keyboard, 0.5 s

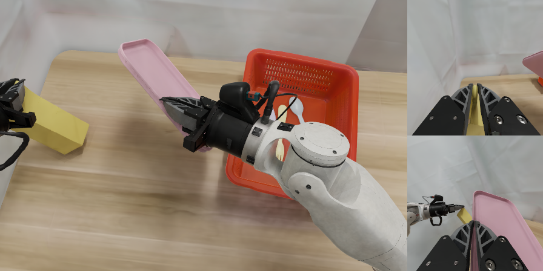R -62 527 290, -87 13 48, 48 47 74, 4. L -335 558 347, 15 45 88, 99 1 -17, 8. Camera 802, 0 91 41, 100 0 0

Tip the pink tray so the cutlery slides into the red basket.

R> a42 f69 s41 i13 q14 l22 x4 L> x8
